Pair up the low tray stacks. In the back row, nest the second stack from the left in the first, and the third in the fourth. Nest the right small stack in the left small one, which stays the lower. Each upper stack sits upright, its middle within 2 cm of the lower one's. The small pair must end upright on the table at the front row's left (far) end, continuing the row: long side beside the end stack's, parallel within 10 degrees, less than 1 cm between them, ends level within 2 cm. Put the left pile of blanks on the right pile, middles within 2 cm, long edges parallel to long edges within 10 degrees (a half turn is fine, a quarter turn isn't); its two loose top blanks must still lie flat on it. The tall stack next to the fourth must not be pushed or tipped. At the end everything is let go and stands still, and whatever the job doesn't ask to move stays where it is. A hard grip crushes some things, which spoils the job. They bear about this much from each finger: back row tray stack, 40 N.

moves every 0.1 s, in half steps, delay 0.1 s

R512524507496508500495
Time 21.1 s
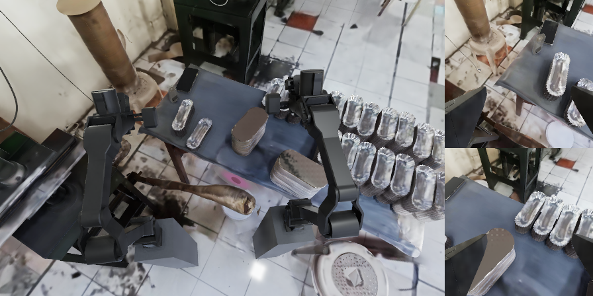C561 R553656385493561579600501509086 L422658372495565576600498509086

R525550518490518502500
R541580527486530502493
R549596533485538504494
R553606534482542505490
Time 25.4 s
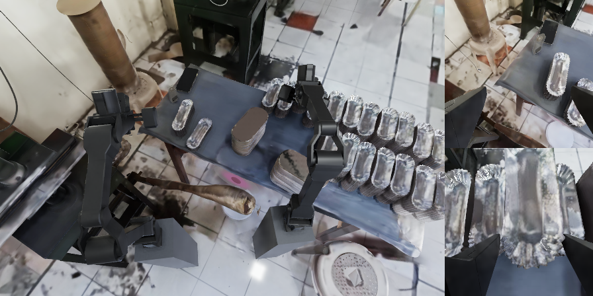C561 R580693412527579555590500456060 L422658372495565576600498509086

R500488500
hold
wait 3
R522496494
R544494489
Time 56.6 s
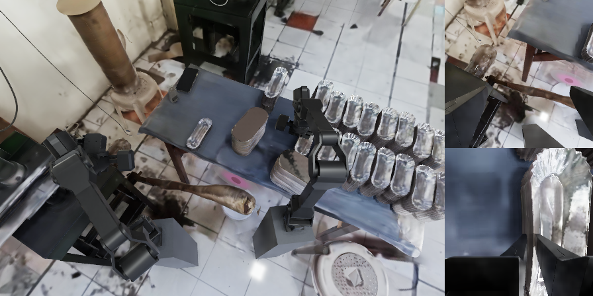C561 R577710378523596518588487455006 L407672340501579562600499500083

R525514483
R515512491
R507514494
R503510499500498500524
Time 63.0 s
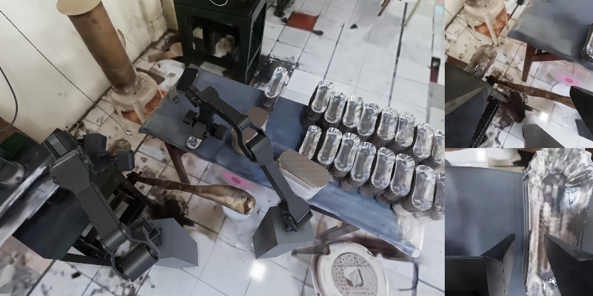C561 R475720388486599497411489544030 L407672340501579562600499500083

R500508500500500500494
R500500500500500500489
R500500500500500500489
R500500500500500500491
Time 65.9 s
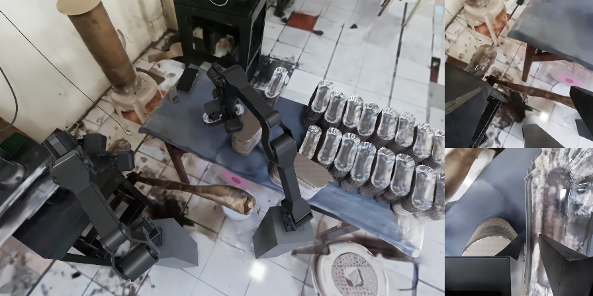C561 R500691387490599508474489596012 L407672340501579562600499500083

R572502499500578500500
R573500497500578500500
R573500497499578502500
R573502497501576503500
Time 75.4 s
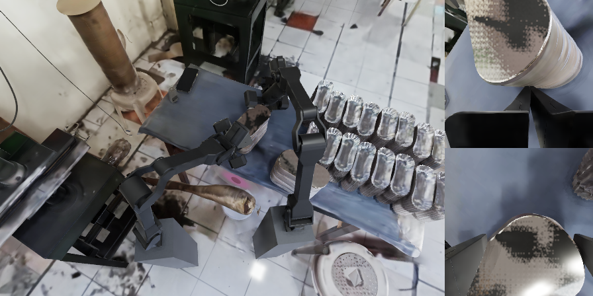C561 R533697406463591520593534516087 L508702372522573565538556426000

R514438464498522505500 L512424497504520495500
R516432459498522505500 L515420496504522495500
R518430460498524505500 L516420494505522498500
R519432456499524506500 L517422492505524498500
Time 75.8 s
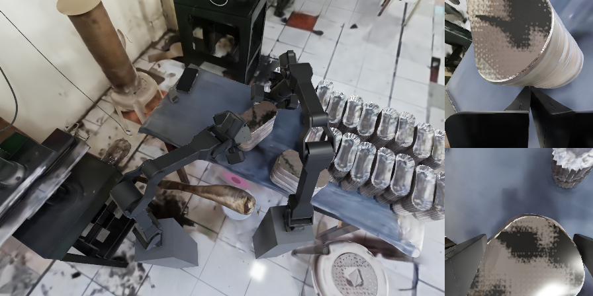C561 R539685400466590527594535500087 L509690371530572562528556422000

R523434453499524506500 L520426489503524497500
R528440447499526506500 L526432485503526497500
R531446444500528504500 L533438480503526497500
R531460444500532504500 L534452482503528497500
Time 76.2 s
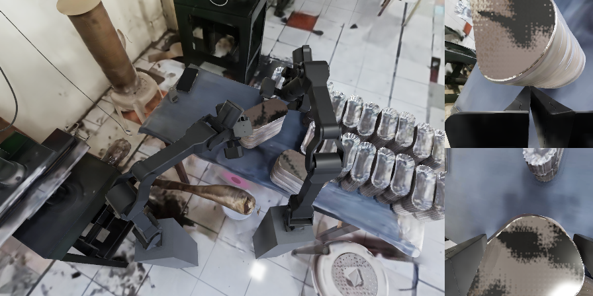C561 R547673392472590533592536482087 L511678369538572558516556419000

R530470443499534506500 L534462487503530497500
R536478439499538506500 L541470486503534497500
R540482430499540506500 L547474482503538497500
R544488425501542507500 L556480477503538497500
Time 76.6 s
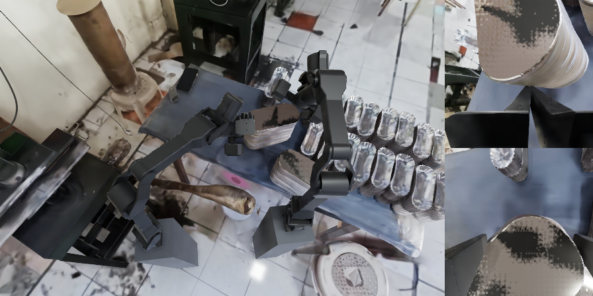C561 R556667380482590539583536458087 L517672367548572550500557418000

R545494424501542507500 L562486473502538496500
R544498425501540507500 L565490467501538498500
R542496425502540505500 L568490465501540498500
R540498424502540505500 L571490464502540496500
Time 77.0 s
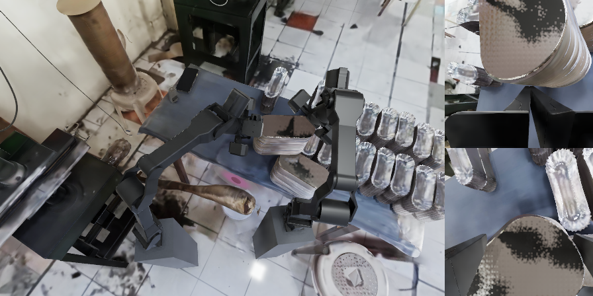C561 R568666364494590544566536434087 L526671364558572538481557420000

R540496424502542505500 L573492462502538496500
R537498427502540505500 L572490460502536496500
R534498432502536505500 L571490459499536497500
R529500440502532505500 L565488461499534497500
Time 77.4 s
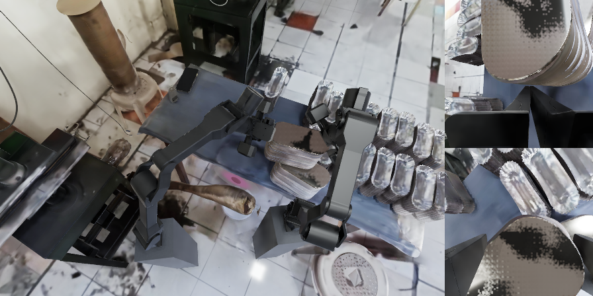C561 R578666348508590543543536417087 L538672360564573524464557426000

R523498447503528503500 L562488459500530496500
R516498459503522503500 L554490463500524496500
R511500465503520503500 L548492465500522496500
R506510476503510503500 L540502465500518496500
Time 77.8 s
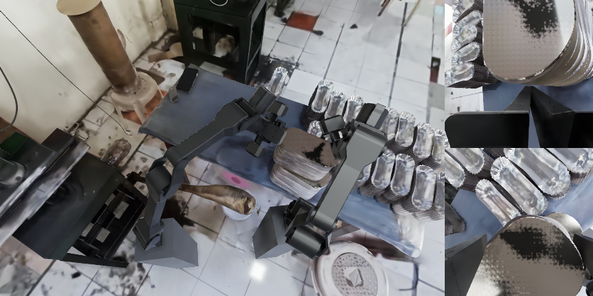C561 R584666336516590540526536410087 L547672356567573514453557432000

R505520483505504504500 L534510463500512496500
R501522494 L525514467497508497500
R497518501 L518510473497508497500
R494514504503496503500 L512510479499506497500
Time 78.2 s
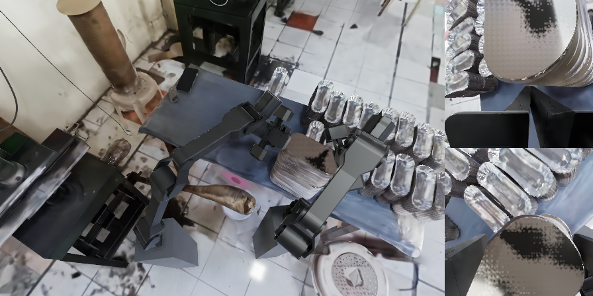C561 R586670332518590539521536409087 L550676354567573512450556434000

R495512502 L507512484498504499500
R501508498499500502500 L501508492497502501500
R507506494498502499500 L497508503499500502500
R510502491 L491504509499498502500
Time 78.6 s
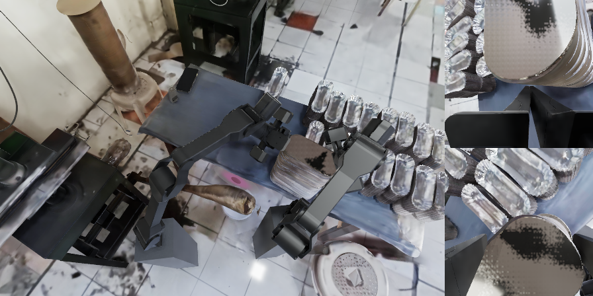C561 R586672332517590540521536409087 L550678354567573512450556434000

R514502489498500499500 L487504514499498502500
R516500488 L484502517
R515500487 L482502516
R509500491 L490500509
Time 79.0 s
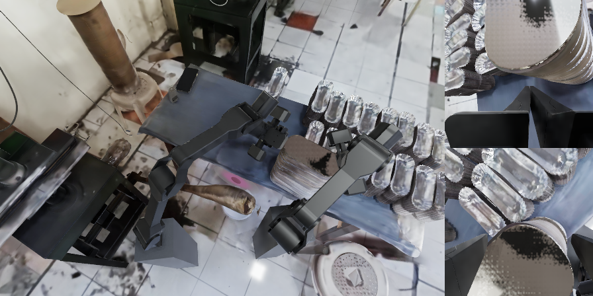C561 R588672330517590540521536409086 L548678356567573511450555434000

hold
hold
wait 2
R501480498 L481480509
R501460498 L462460521
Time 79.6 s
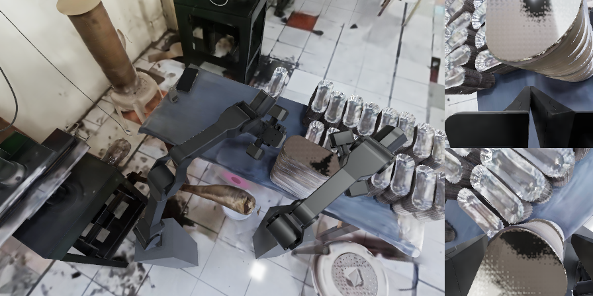C561 R589672329517590540521536409086 L547678356567574511450555434000

R503446497506502492500 L456458520487482494514
R506444496510502487500 L461466513475464491514
R506448496511504485500 L465476504466454487524
R505454498511504485500 L466478503464452486514
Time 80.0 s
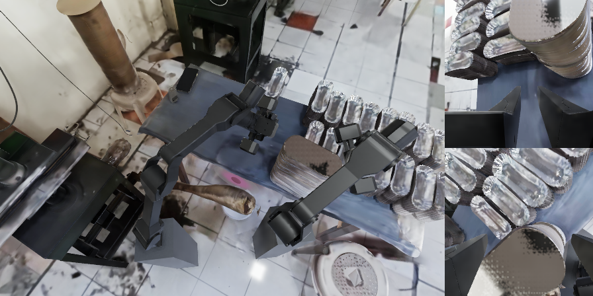C561 R590662329522587543522539411086 L539670360568572514463549421019

R503474499506504492500 L464482502464452486525
R501490498 L464482502462450487514
L464480502462450487525
L463480504464450486514
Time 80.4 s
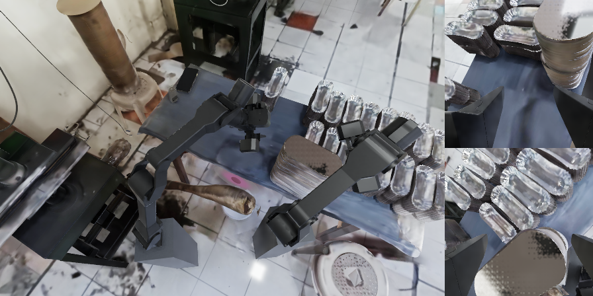C561 R591657329527585546522541412086 L532666360568571520498529404053

L466482503464452486523
L466484503466454487513
L476486500474464491515
L480492500481474494505
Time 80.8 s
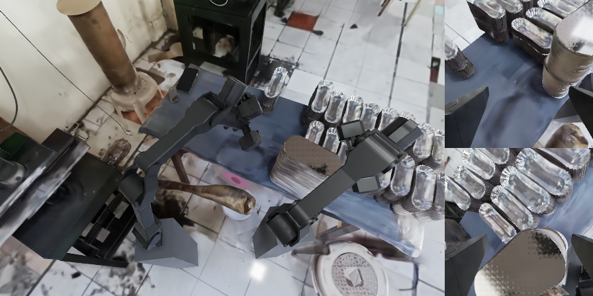C561 R591657328527585546522541412086 L526662361567570525528508404081

L488496501491488496505
L497500501496496498500
hold
hold
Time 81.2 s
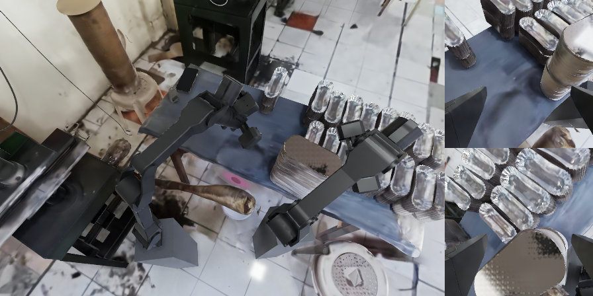C561 R591657328527585546522541412086 L523661361566570527539499408085

hold
hold
hold
hold
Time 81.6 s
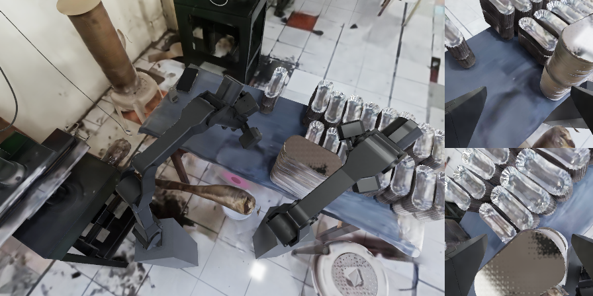C561 R591657328527585546522541412086 L524661361566570527539499408085

hold
hold
hold
hold
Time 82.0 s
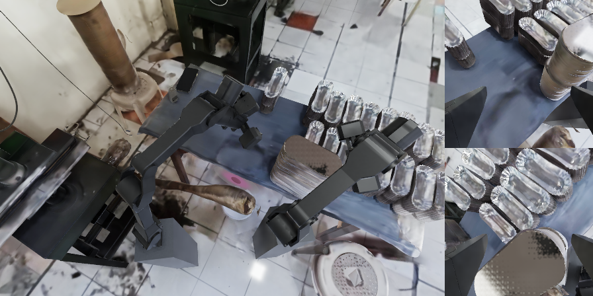C561 R591657328527585546522541412086 L524661361566570527539499408085

hold
hold
hold
hold
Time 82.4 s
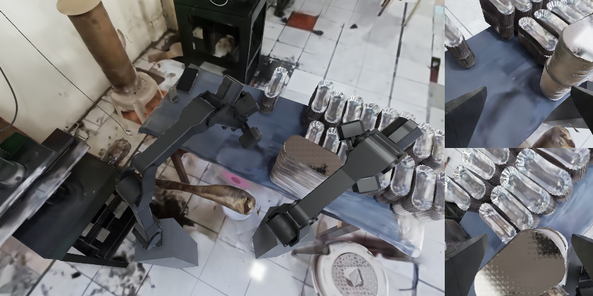C561 R591657328527585546522541412086 L524661361566570527539499408085

done
